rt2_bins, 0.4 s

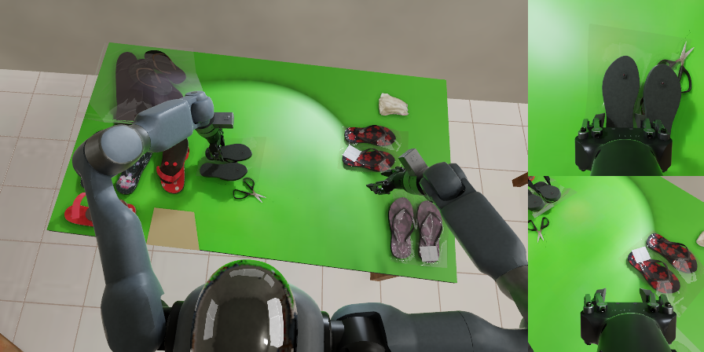R 458 -358 157, 31 28 -91, 67 -75 0, 63. L 568 155 38, -2 -15 -99, -100 -3 3, 57. Camera 45 -17 1257, 34 1 -94, 7 -100 1

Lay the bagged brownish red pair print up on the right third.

0 128 150 138 149 124 133 102 127 127 200 90 144 140 216
